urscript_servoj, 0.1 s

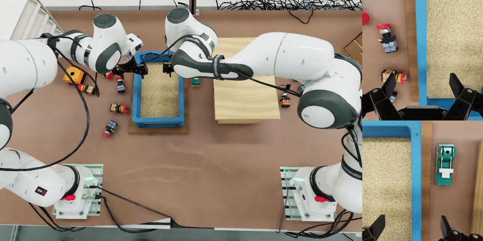R joints 38 42 19 -74 -14 114 58, 459 53 160, 0 0 -100, 0 -100 0, 89. L joints -26 4 -2 -133 -1 138 -29, 452 269 157, -1 0 -100, 0 -100 0, 89. Camera -44 33 1036, 31 2 -95, 0 -100 -2
servoj([0.6667, 0.7411, 0.3309, -1.2883, -0.2463, 1.9922, 1.0077]) # right
rq_move(2) # right
servoj([-0.4594, 0.0689, -0.0424, -2.3139, -0.0240, 2.4006, -0.5116]) # left
rq_move(1) # left

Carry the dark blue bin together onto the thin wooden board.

servoj([0.6659, 0.7326, 0.3302, -1.2953, -0.2479, 1.9949, 1.0085]) # right
rq_move(0) # right
servoj([-0.4595, 0.0693, -0.0424, -2.3139, -0.0228, 2.4016, -0.5116]) # left
rq_move(0) # left
